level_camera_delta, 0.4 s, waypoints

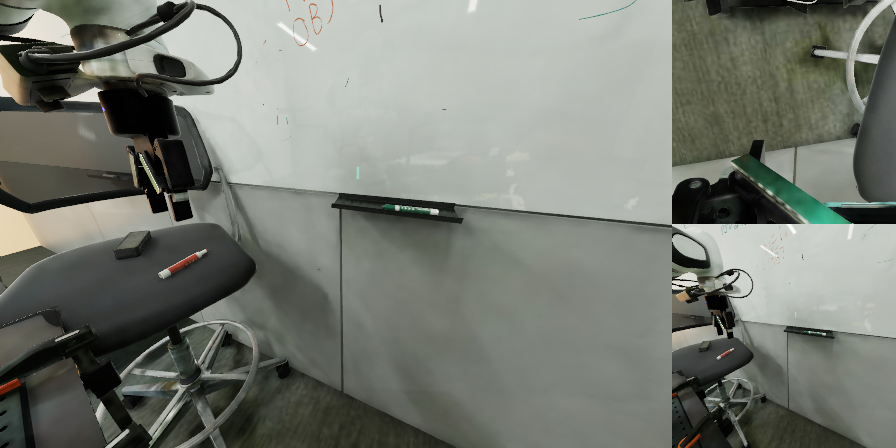R -253 110 309, 3 100 -9, -82 7 57, 89. Camera 302, -1 38 93, 100 2 0

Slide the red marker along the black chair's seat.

R398560641508481504500
